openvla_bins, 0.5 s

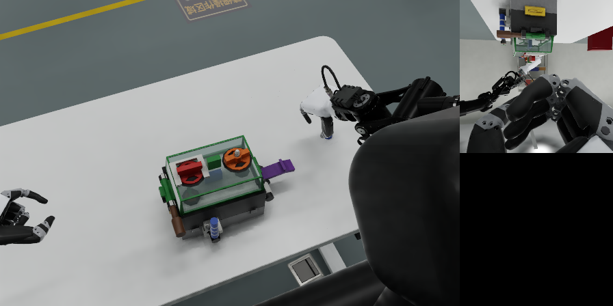R 209 -59 1115, -22 65 73, -55 -70 45, 41, tips -68 109 188, -75 173 205, -73 119 151, -92 124 140, -112 129 130. L -320 100 807, 82 -27 50, -52 -70 48, 31, tips 49 112 185, 52 180 196, 53 126 143, 74 131 135, 94 134 126. Camera 968, 0 -56 -83

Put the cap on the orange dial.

149 124 150 136 141 117 130 128 128 128 128 128 128 128 128 128 128 128 128 128 128 128 128 128 128 128 128 128 99 128 128 128 128 128 128 128 128 128 128 128 128 128 128 128
